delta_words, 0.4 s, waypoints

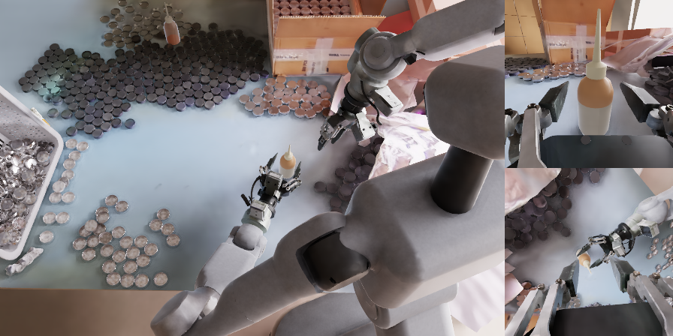R 190 970 663, -26 96 -6, -77 -24 -59, 47. L 108 1167 742, 40 3 91, 91 0 -40, 72. Camera 1243, 0 85 52, 100 0 0

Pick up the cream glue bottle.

R near 4 tipaway 8 ccw 35 tipleft 2 close 1 L right 3 down 21 away 6 tipnear 6 tipleft 2 open 1
